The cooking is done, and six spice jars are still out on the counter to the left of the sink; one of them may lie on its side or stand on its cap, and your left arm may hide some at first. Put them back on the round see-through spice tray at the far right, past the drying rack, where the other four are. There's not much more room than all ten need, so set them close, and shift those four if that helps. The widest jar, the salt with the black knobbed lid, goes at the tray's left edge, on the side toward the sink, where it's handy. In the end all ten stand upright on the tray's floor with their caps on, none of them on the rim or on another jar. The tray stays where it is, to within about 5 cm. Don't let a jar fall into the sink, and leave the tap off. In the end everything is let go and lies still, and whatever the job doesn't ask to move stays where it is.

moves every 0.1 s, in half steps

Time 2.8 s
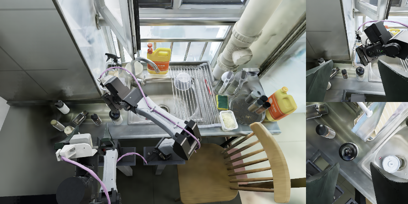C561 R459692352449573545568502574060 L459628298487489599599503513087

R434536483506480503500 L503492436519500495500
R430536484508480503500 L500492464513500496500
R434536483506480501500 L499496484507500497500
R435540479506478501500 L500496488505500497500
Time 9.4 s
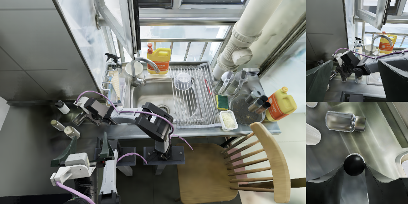C561 R425723346433567532543500590037 L459627292486481597599500514087

R483402505505498509490
R481380505506498513490
R478360509509498518490
R480350509509498520490
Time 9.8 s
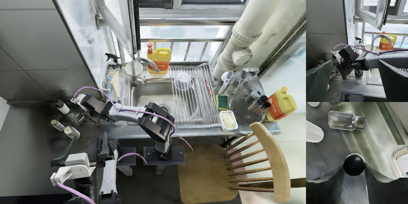C561 R426715346436570531543500590037 L459627292486481597599500514087

R483350507509498518490
R489344502506498515490
R496336499506498511490
R491362503508498515490
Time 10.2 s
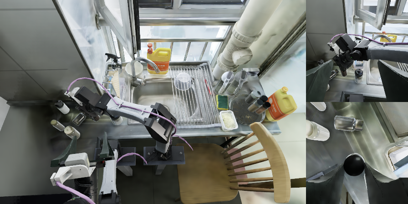C561 R426701345438573530543500590037 L459627292486481597599500514087

R485394506509498520490
R491430503507498517490
R498446500506498513490
R496446499506498513490
